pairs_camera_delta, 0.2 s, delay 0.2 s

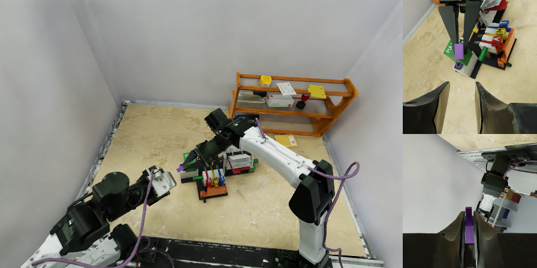R -52 111 674, -71 56 43, 54 82 -18, 11. L -108 140 608, 68 -29 67, 53 83 -17, 34. Camera 819, 2 -62 -79

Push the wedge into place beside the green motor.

R: position x=+0 y=+1 z=+1 rotation rx=-0.1 ry=+0.1 rz=-0.1 grip=-11 | L: position x=+10 y=-13 z=-5 rotation rx=+2.8 ry=+1.8 rz=-0.9 grip=+1
